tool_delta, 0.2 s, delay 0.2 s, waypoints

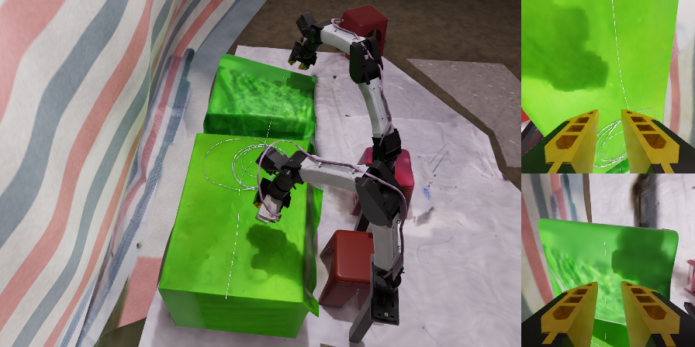R 147 1089 1394, -34 89 30, 90 40 -16, 30. L 10 1093 699, -40 91 -2, -89 -39 24, 29. Camera 1192, 0 80 61, 100 0 0

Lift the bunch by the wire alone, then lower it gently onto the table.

R499513451501497499501 L536483460500498502501
